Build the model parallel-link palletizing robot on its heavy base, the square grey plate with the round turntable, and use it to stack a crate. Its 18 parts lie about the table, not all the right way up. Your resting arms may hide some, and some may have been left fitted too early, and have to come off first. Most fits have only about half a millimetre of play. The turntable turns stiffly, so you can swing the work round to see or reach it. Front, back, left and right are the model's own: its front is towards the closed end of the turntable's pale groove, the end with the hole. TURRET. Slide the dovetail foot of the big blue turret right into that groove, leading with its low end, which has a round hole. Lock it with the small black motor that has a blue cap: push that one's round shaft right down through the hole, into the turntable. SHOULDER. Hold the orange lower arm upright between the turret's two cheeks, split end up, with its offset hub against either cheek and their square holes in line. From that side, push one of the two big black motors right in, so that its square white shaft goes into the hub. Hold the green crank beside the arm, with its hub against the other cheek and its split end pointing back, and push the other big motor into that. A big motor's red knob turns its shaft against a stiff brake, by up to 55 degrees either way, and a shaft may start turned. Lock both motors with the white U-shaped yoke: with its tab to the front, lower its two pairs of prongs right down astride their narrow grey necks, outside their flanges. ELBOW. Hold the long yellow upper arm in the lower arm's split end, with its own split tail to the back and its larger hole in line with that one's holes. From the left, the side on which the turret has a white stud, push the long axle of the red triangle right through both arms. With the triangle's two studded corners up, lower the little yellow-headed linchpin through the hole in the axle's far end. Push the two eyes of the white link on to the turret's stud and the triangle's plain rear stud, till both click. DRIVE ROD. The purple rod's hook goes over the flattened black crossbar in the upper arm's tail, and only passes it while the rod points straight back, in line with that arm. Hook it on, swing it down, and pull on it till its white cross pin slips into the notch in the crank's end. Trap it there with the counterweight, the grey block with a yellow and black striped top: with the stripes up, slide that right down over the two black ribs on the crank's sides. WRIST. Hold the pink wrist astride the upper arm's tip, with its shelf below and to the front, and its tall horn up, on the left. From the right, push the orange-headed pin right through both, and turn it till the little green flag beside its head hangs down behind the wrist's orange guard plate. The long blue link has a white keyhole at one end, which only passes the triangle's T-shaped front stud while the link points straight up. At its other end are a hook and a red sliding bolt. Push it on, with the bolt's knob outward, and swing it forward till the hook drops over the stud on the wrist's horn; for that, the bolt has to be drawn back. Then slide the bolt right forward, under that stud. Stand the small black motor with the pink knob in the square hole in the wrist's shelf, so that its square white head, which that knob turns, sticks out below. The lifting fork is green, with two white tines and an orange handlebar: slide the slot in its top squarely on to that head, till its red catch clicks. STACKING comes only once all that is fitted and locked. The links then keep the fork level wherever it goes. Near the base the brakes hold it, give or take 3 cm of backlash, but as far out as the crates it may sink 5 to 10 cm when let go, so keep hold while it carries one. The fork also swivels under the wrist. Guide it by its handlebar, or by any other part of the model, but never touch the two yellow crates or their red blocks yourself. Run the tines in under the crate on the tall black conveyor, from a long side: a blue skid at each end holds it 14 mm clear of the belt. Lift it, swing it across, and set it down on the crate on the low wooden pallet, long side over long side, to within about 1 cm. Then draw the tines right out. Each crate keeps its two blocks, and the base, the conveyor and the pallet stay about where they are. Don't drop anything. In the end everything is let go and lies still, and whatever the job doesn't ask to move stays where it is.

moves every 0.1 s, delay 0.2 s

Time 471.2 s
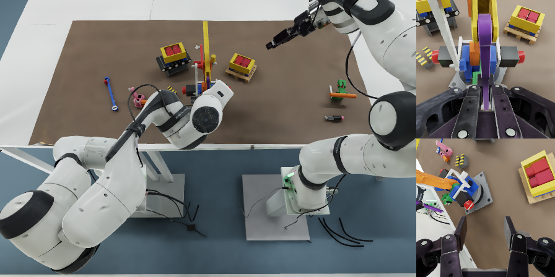C565 R558675427432574500556552565050e609606308 L497693383502570571600498499010e411640254

R549507479509484479500 L488495514509498501490
R549506480508484479500 L488495513508499501490
R549506480507484478500 L488495513508499501490
R549506480506484478500 L488495512507498501490
R549506480505483478500 L488495510506498501490
